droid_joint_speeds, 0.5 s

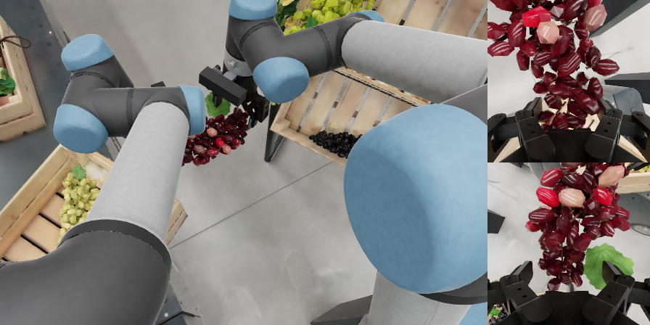R joints -188 -68 106 -124 -80 -124, 567 -150 820, -5 18 -98, 90 43 3, 85. L joints -207 -56 91 -111 -105 81, 561 38 794, -33 -12 -94, -91 31 28, 65. Camera 168 49 1566, 35 -19 -92, -49 -87 0

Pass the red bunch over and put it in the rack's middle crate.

[0.02, 0.10, 0.04, -0.13, 0.00, 0.02, 0.05, 0.00, 0.00, 0.00, 0.00, 0.00, 0.00, 0.69]
